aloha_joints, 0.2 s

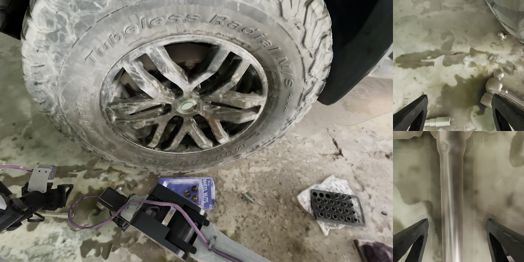R joints 61 186 128 -11 5 10, 277 245 21, 25 27 -93, 77 -64 2, 61. L joints 49 139 45 34 36 45, 314 441 191, 70 -9 -71, -10 -99 2, 66. Camera 45 -3 872, 59 -1 -81, -1 -100 1
[0.859, 2.427, 0.782, 0.586, 0.630, 0.783, 0.74, 1.069, 3.252, 2.242, -0.197, 0.089, 0.167, 0.68]

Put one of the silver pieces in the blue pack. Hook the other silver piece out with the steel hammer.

[0.859, 2.427, 0.782, 0.586, 0.629, 0.783, 0.74, 1.068, 3.246, 2.236, -0.233, 0.054, 0.159, 0.70]
